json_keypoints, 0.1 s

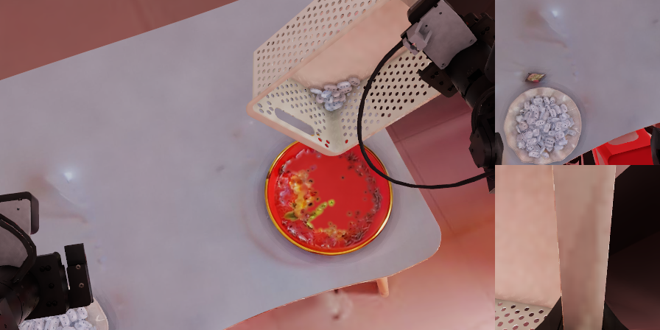R 503 -274 364, 93 3 -37, 29 -69 67, 15. L 275 272 321, 45 -3 -89, -2 -100 2, 98. Camera 107 49 1000, 35 -6 -93, -17 -99 0
{"right": {"points": [391.1, -277.8, 408.2, 497.5, -262.3, 352.2, 507.5, -286.2, 375.3]}, "left": {"points": [221.4, 274.6, 428.0, 273.9, 212.4, 321.9, 276.6, 330.6, 319.7]}}

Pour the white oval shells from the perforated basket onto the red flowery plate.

{"right": {"points": [388.4, -278.1, 412.9, 497.5, -266.8, 363.2, 503.2, -280.5, 376.5]}, "left": {"points": [221.4, 274.6, 428.1, 274.0, 212.4, 322.0, 276.6, 330.6, 319.8]}}
